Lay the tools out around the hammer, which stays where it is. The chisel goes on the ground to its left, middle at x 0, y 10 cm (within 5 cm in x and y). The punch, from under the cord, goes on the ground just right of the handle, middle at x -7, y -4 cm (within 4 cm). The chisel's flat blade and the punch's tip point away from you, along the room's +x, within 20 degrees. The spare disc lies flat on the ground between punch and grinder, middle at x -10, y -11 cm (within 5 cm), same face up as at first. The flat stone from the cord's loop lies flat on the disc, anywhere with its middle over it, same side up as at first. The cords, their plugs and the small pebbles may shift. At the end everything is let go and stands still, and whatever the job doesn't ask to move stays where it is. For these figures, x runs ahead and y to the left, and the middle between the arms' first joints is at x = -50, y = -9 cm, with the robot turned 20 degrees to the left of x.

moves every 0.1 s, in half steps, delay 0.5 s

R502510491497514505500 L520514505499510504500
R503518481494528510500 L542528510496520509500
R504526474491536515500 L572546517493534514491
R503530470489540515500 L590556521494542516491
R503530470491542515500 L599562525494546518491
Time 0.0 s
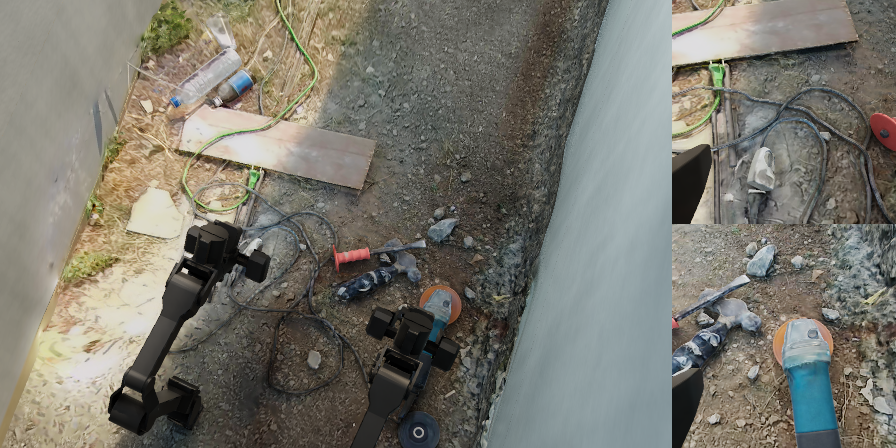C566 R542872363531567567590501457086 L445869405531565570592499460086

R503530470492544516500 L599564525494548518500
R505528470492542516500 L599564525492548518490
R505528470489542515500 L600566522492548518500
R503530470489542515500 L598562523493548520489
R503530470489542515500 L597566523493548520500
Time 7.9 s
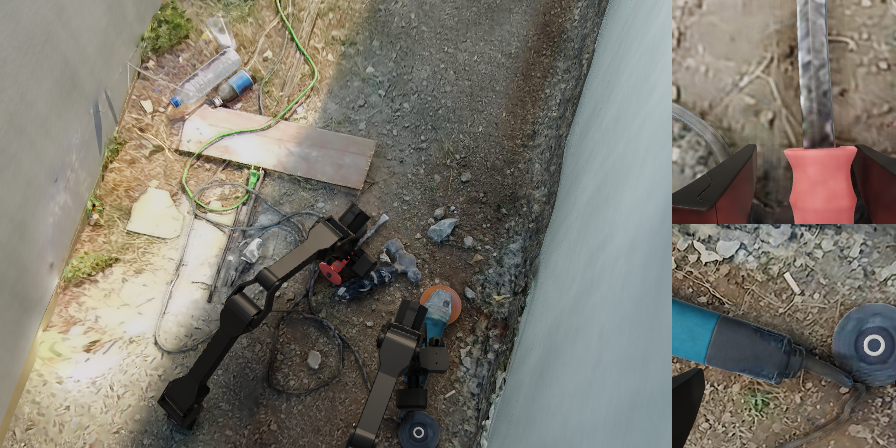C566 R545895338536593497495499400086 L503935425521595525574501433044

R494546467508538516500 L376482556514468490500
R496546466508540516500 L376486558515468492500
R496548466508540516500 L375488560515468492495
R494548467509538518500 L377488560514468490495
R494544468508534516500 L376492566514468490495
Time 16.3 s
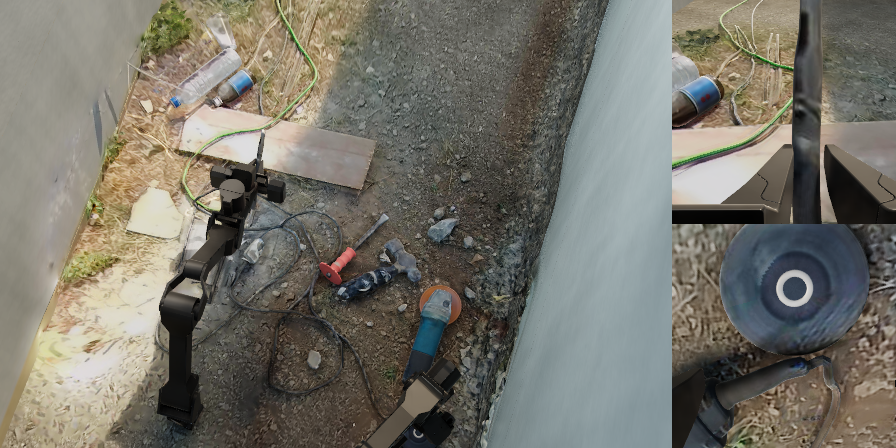C566 R541921318502600498427500432086 L448897474525515596597500475012

L500492500
L500490500
L498488500
L500494500
L500496500
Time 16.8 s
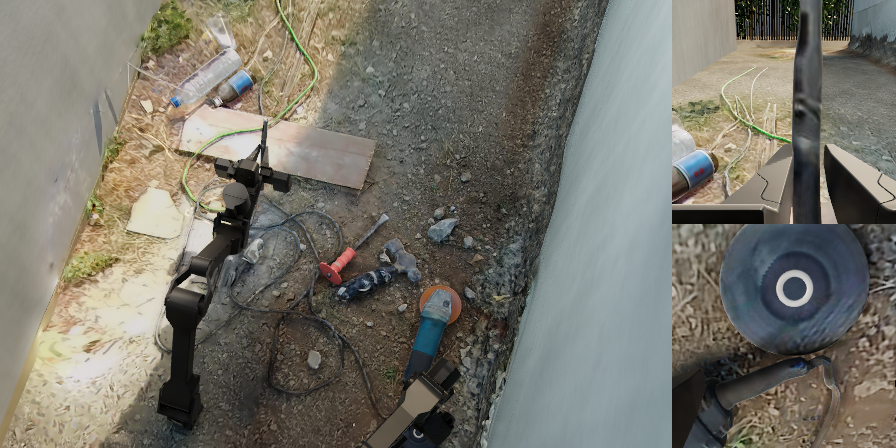C566 R541921318502600498427500432086 L451888476525498597597500475012

L500494500
hold
hold
hold
hold
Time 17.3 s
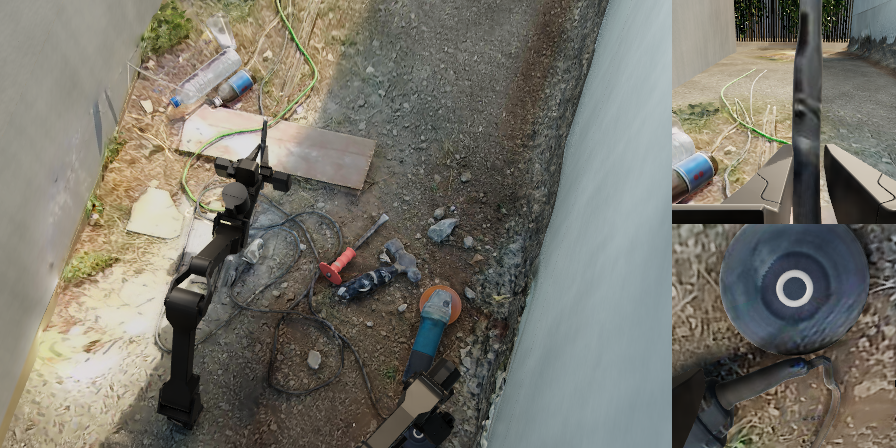C566 R541921318502600498427500432086 L451888476525497597597500475012

L516504480490502502490
L531508459483506506490
L555514431472512511490
L567518413467514515490
L575520403463516516490
L576522401460518514490
L577522402458518515490
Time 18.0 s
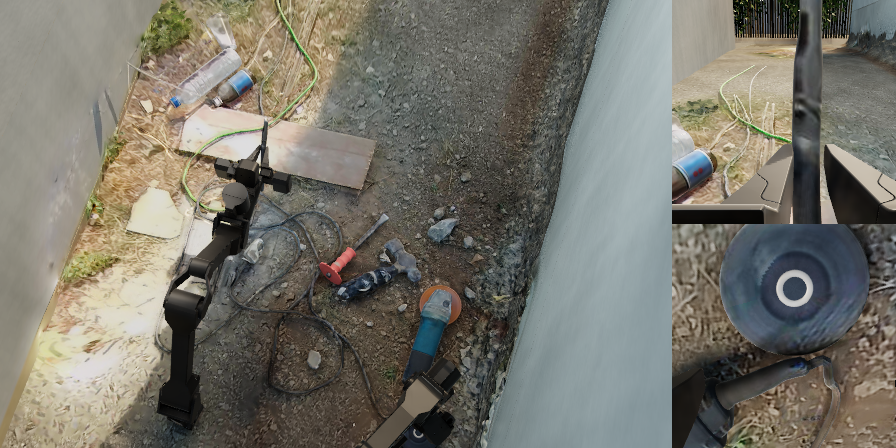C566 R541921318502600498427500432086 L454888473527503596596500473012

L577528404457516517490
L578526406461516518490
L580530406463518517490
L581532412469516516490
L583534413475514516490
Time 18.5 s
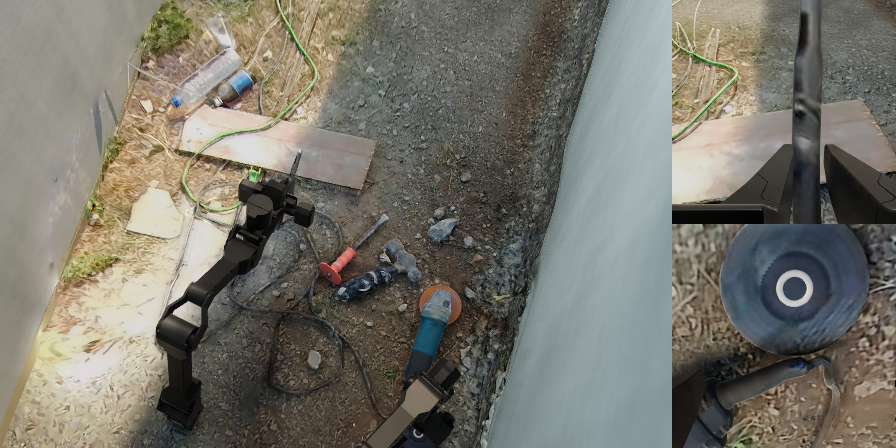C566 R541921318502600498427500432086 L471892448538537585591501459012

L584540417477514516490
L585542419477514516490
R495516503497498497500 L585546421475514516490
R491534506492496494500 L586550423476516518490
R491544506490494492500 L584554425476516518490
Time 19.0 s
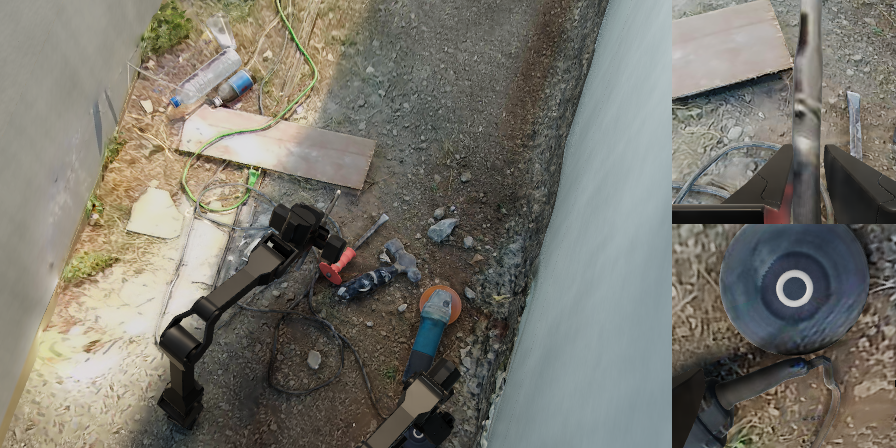C566 R541921318502600498427500432086 L492898425540565564584501446012

R491546506490494492500 L585558427476516518490
R495540503493496496500 L566560444481512513490
R498538500 L549562459486508510490
R502536500 L532572478489502507490
R502534500 L524574488493500506490
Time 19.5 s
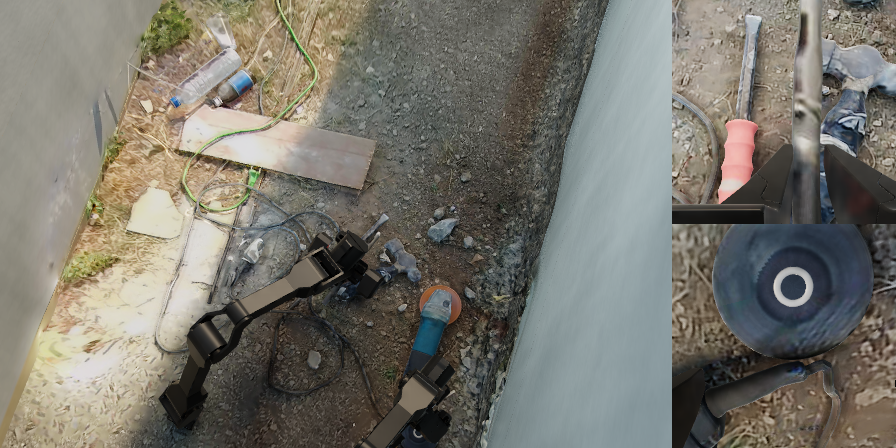C566 R539926319506600494429500430086 L513909405536582544576502435012

R501522498 L515576494495500505490
R502506500 L510574498
L505556497
L502536500
L500526500
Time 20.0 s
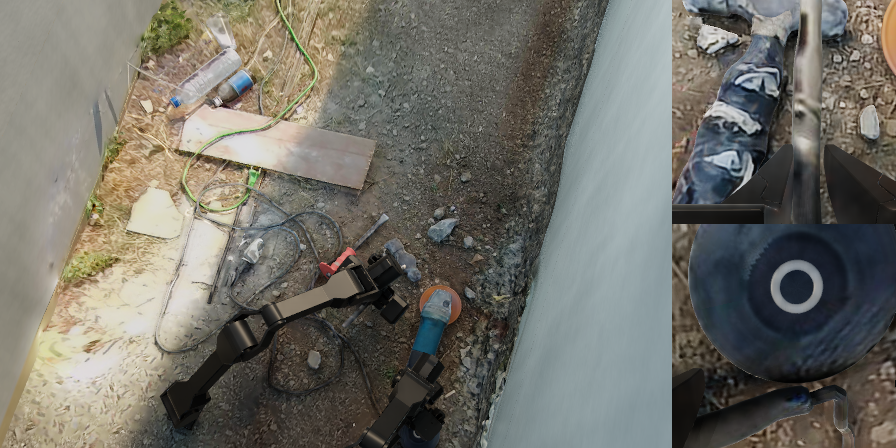C566 R539935319508599491430499428086 L524926395531589532572500431012

L500526500
L500518500
L500506498
L500500500498500500514
L500502500498500500513
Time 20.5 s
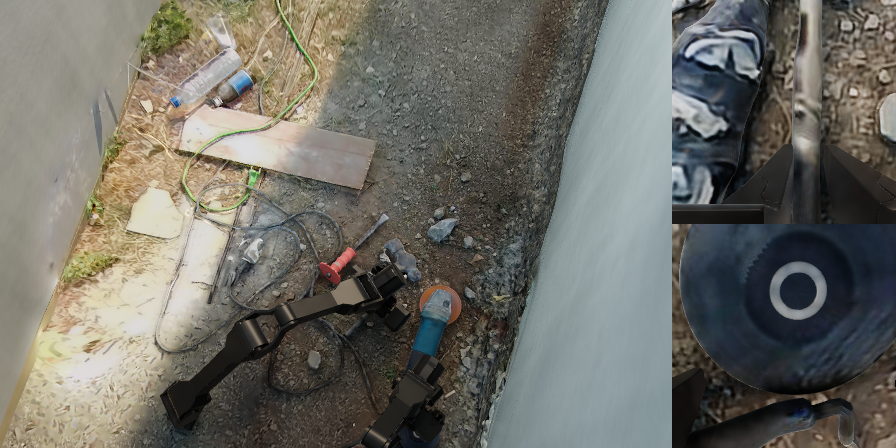C566 R539936319508599490430499428086 L526938395530590531572500430012

L500500500500500500513
hold
hold
hold
hold
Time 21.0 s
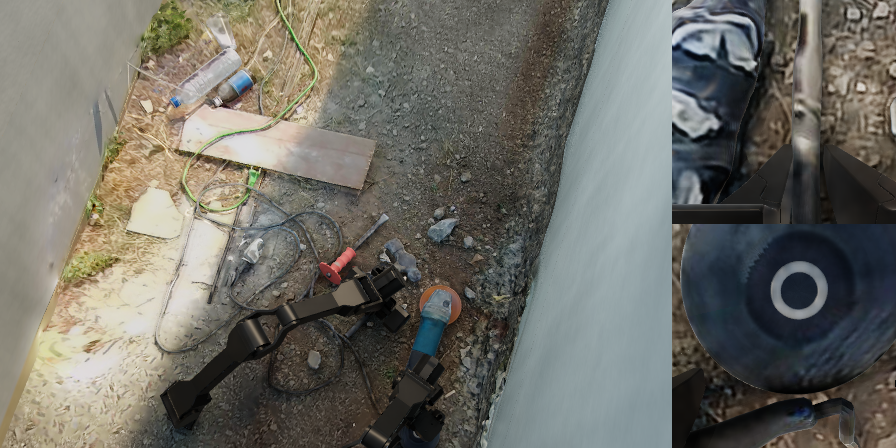C566 R539936319508599490430499428086 L526939395530590531572500430028

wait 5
R501506498 L491474490
R503508497 L480452478
R503510495 L460430479
R505508497 L448424482500498502500
R503508495 L418428500502490500511
R501508496 L397434516505484497511
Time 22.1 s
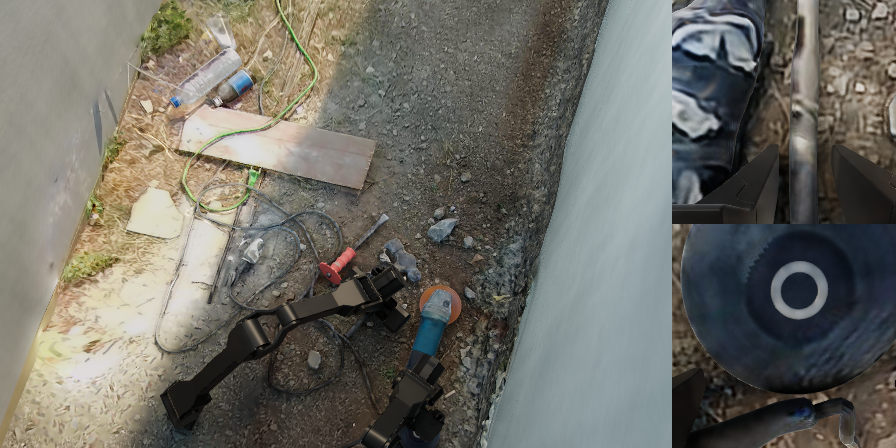C566 R539936319508599490430499429086 L525939394530590531572500431024

R501508498 L376448531506480499514
R503508497 L375450535507482496507
R502504500 L373452536507482496514
L373452536507482496507
L375452535505482497515
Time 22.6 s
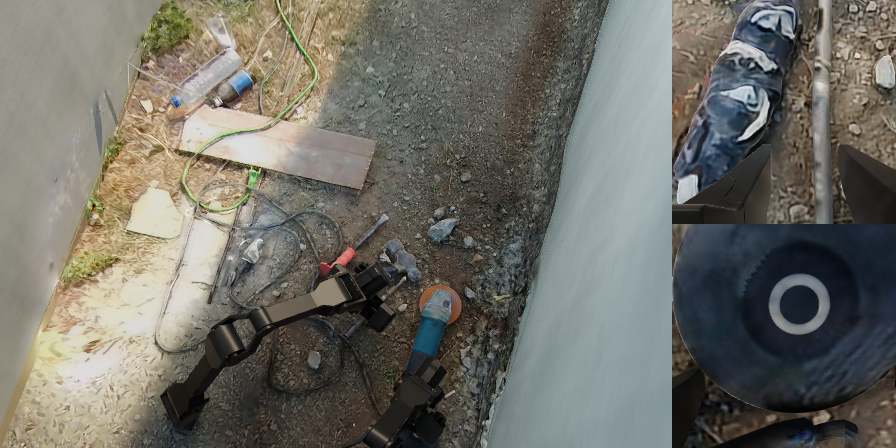C566 R540938318508599490430499429086 L509921392529590534576500435038

L375454535505482497508
L375452535507482496514
L373454536507482496507
L375452535507484496514
L376452533505484497508
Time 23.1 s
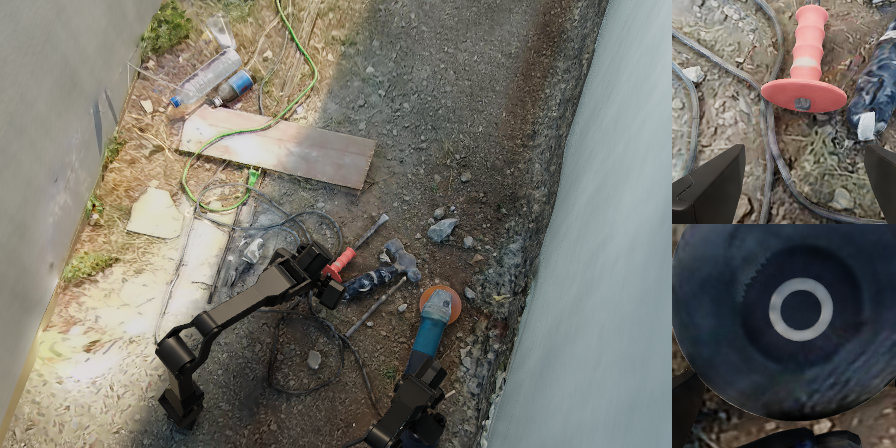C566 R540939318508599491430499428086 L478908401525586544586501448058

L403464526504488499510
L427472520504490499500
L467486508
L488496501
L501500498
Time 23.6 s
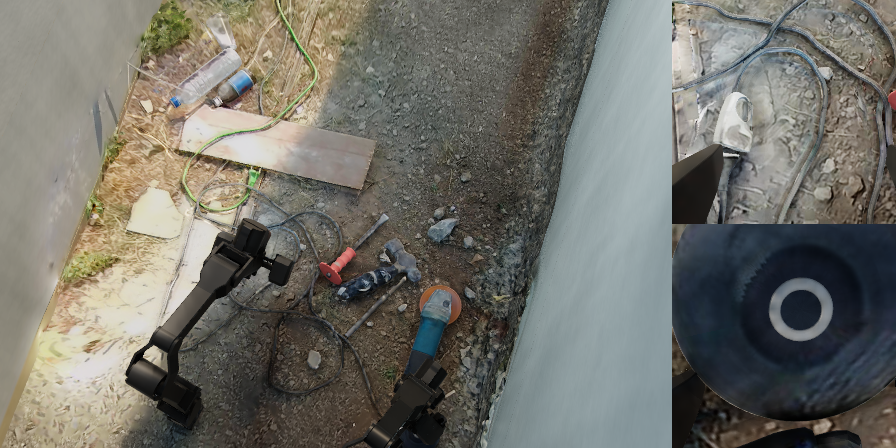C566 R540939318508599491430499428086 L447896410521583552592500462083

hold
hold
hold
R500502498500500502488
R500502498500500502488
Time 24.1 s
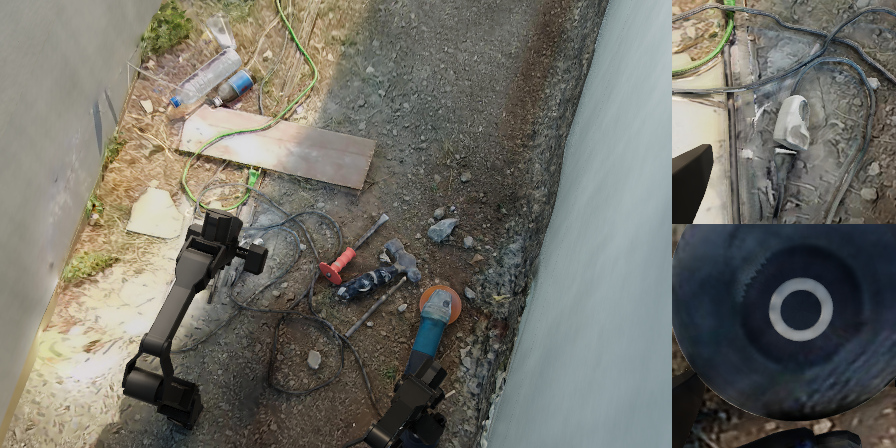C566 R540939318508599491430499428086 L438892413519582554594500466085

R500500500500500500491
R500502498500500500506
hold
hold
hold
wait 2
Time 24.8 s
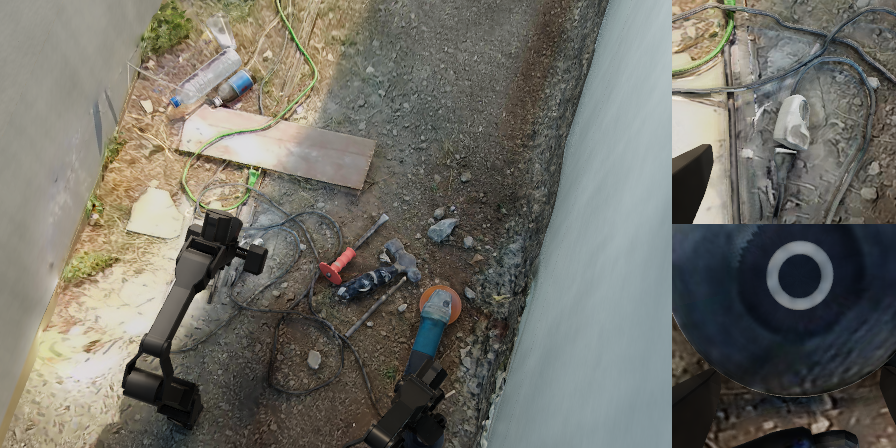C566 R540939318507599491430498428071 L438892413520582554594500466085

R501494498
R502488493
R504476491
R504464491
R502454493
R501448496
R500466500
R500488500
hold
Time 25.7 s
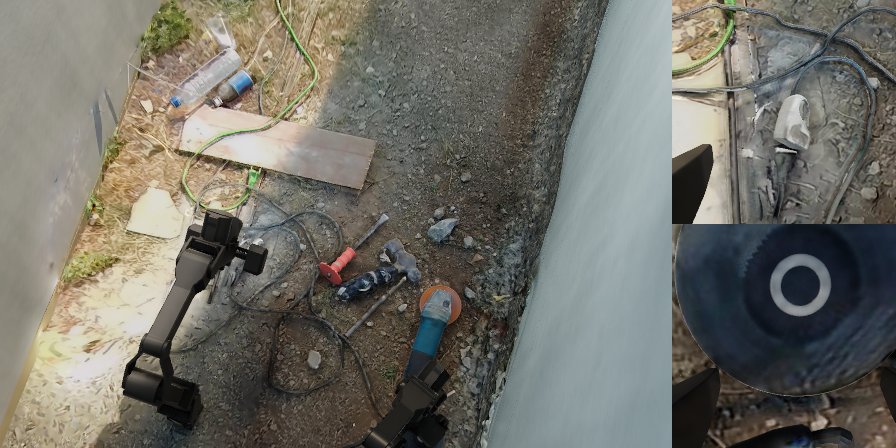C566 R541935317507599491430499428072 L438892413519582554594500466085

hold
hold
R503514505499512496505
R508526508496524493505
R508534508496530493506
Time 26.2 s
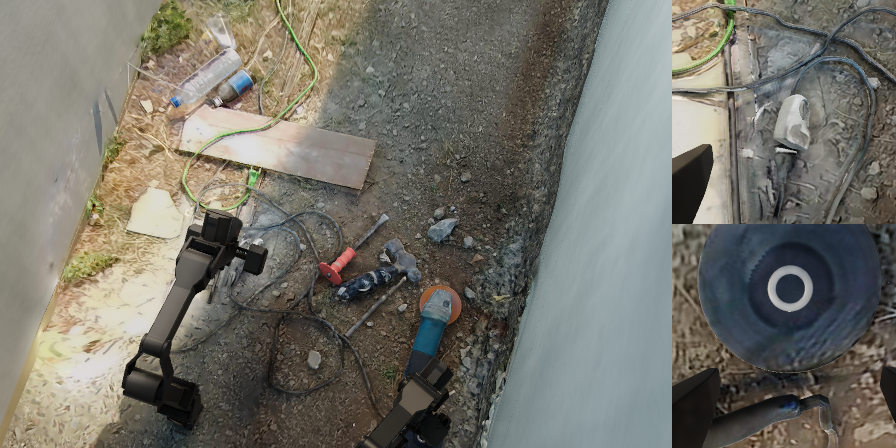C566 R541929316507599491430499428072 L438892413519582554594500466085

R510534508496530493500
R505522505497518495500
R502508501498506499500
hold
hold
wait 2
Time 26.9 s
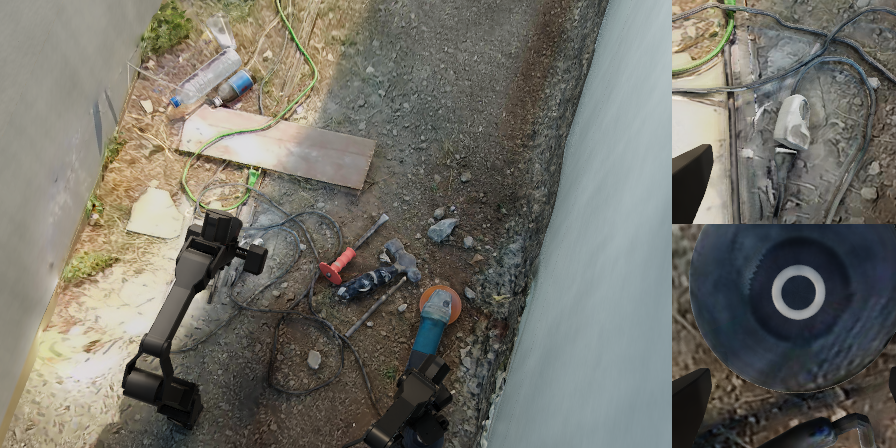C566 R543935318511598486417502445080 L438892413519582554594500466085

hold
R501504498502502500500
R505506497
R505508495500500502506
R503508495500500502506
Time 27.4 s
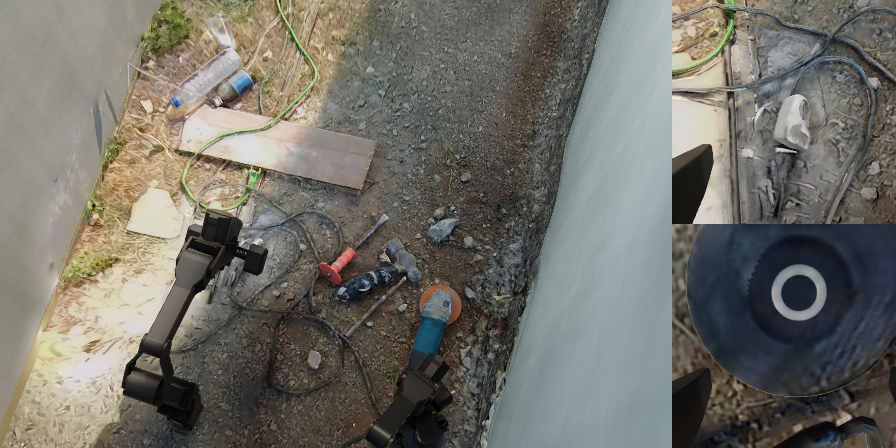C566 R543935318511598485417500444080 L438892413519582554594500466085

R503508495
R501508498
R501508498
R501508496
R501506496
hold
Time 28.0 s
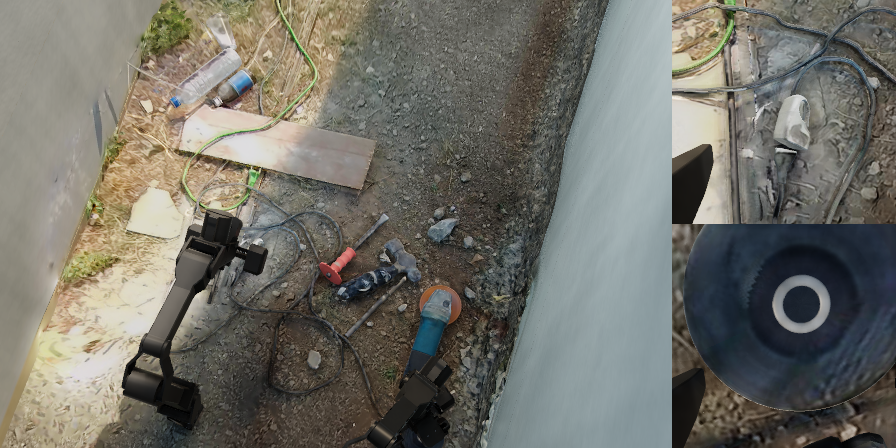C566 R544937317510598486417501445085 L438892413519582554594500466085

hold
hold
hold
hold
hold
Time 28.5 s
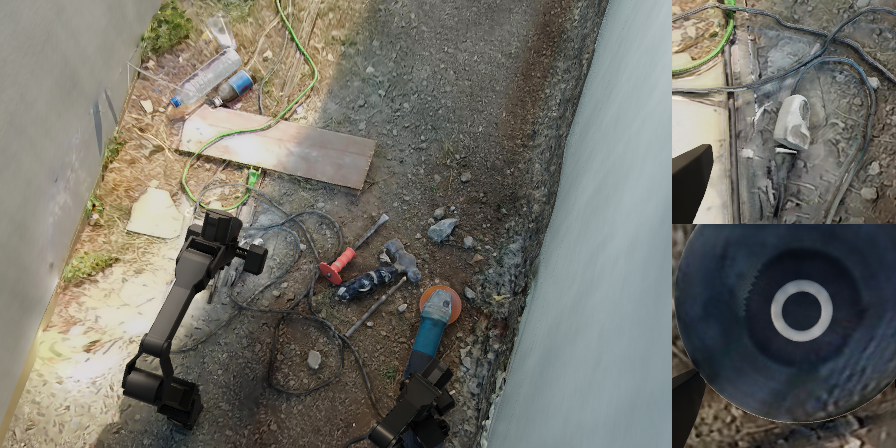C566 R544939316510599486417501445085 L438892413519582554594500466085

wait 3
R498500500500500500493
R500500500500500500493
R500500500500500500494
R500500500500500500495
R500500500500500500495
R500500500500500500495
R500500500500500500505
hold
hold
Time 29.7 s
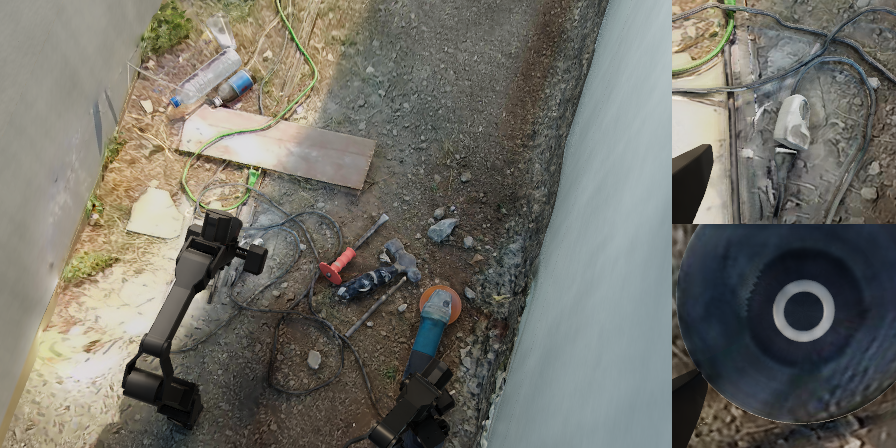C566 R544939316510599486417501445083 L438892413519582554594500466085

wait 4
R500494500
R500488502
R500472502
R500462502
R502452501
R502448501
R502468501
R502488501
hold
hold
hold
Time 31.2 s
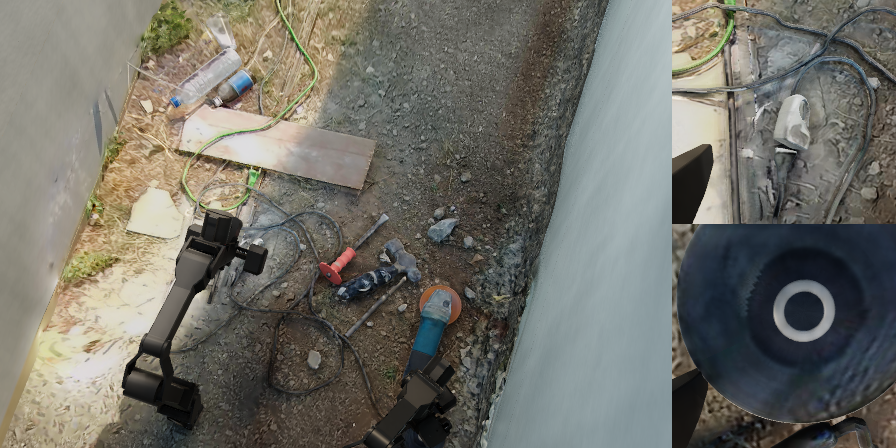C566 R544929316510599486417500445083 L438892413519582554594500466085

R489476505
R478456510
R473458540
R471474565502498501500
R473488589504496501500
R474498593502496501500
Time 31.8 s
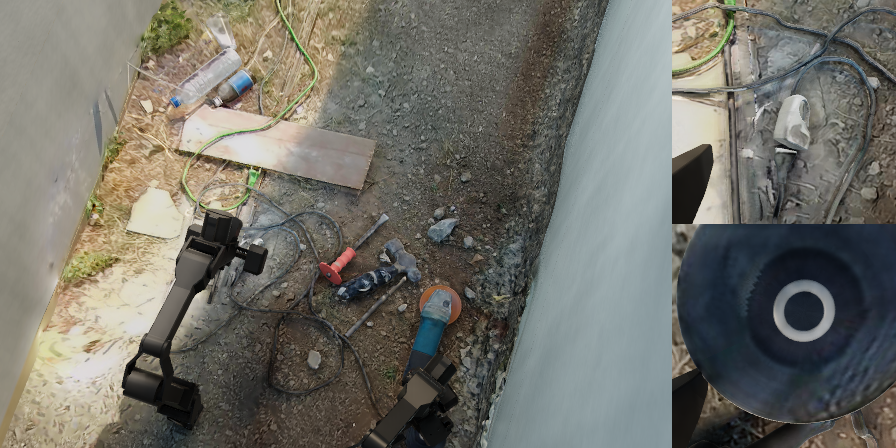C566 R544927317511599487417501444083 L438892413519582554594500466085

R475502597502494501500
R476502595502496501500
R476502593500494502500
R476502593
R474500595500494502500
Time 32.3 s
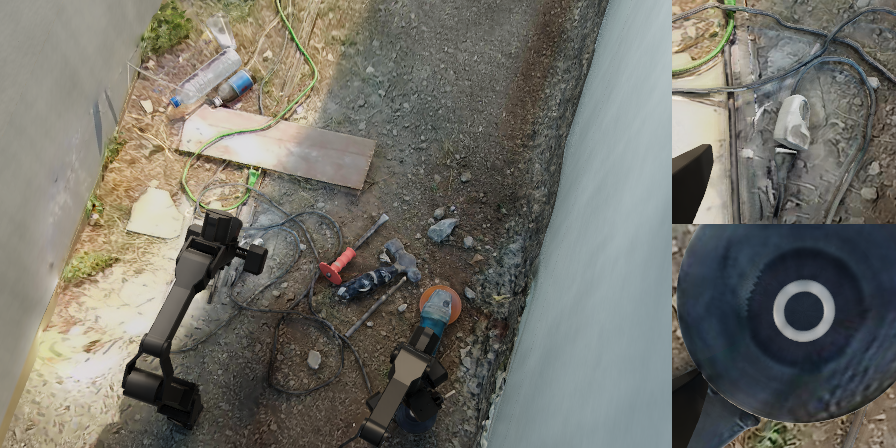C566 R537921333510599487418500442083 L438892413519582554594500466085

R474500595502494501500
R476506593502494501500
R477512588502496501500
R483532564
R490546542
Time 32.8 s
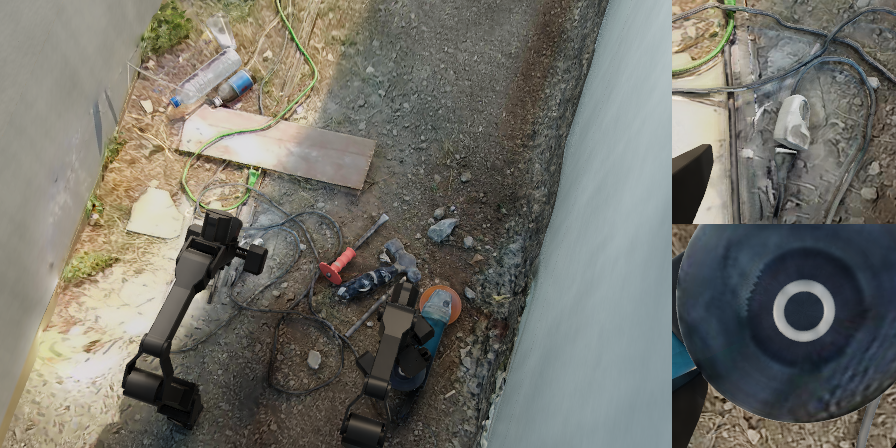C566 R531922356509599488421500439083 L438892413519582554594500466085

R496558517
R500562508
R500548500
R500534500
R499522504
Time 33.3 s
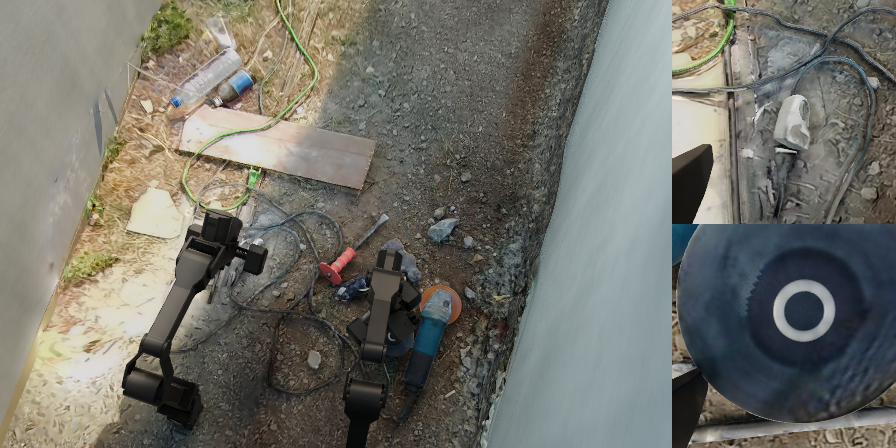C566 R526928374509599488423499436083 L438892413519582554594500466085

R500520502
R500512502
R500504500
R500500500500500500514
hold
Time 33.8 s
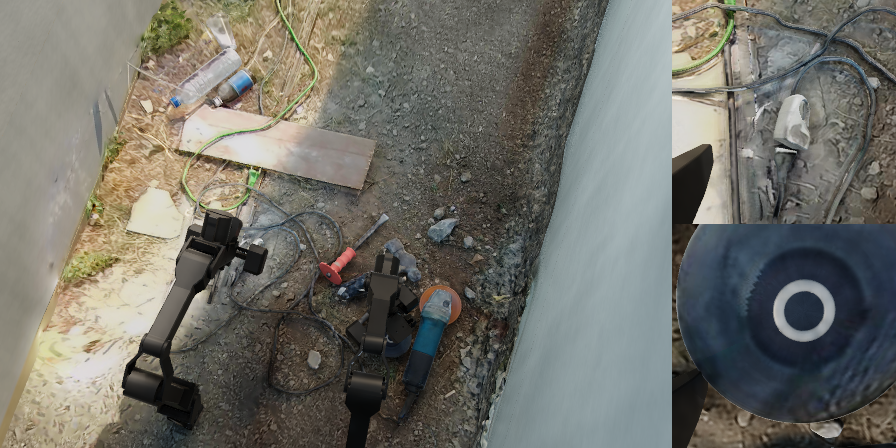C566 R526939374509599488423499436083 L438892413519582554594500466085

hold
hold
hold
hold
hold
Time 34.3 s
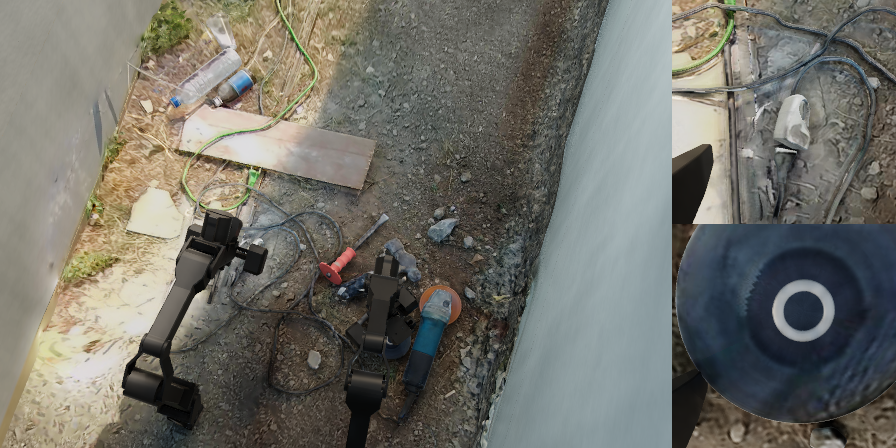C566 R526941375509599489423499436085 L438892413519582554594500466085

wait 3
R496486507
R489470513
R482448517
R480434517
R471438509502484500500
R464450497500468502500
R462472487499444502500
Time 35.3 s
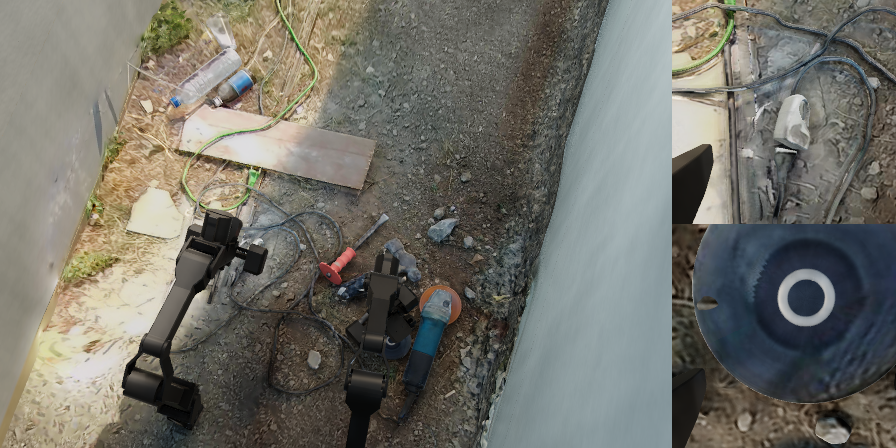C566 R525938376509599489423500436085 L438892413519582554594500466085

R463484483497428503500
R461494477497422503494
R461494475499422502494
R458496471497422503494
R458496473499422502500
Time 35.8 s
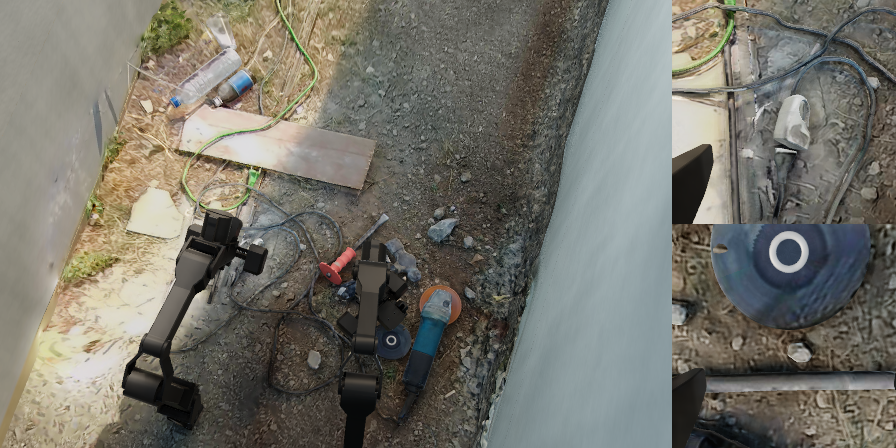C566 R518925378510599492437499422085 L438892413519582554594500466085

R458498473497422503495
R458496473497424503500
R456494474499424504495
R456496472497422505500
R458498471497422503495
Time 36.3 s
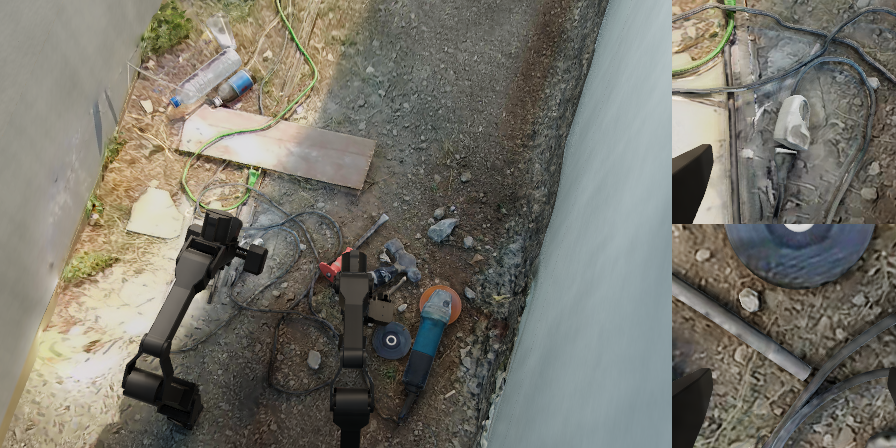C566 R509923372510599496501495400076 L438892413520582554594500466085

R458496473499422502500
R458496473499424502495
R458496473497424503500
R460496473497422503495
R458498471497422503500
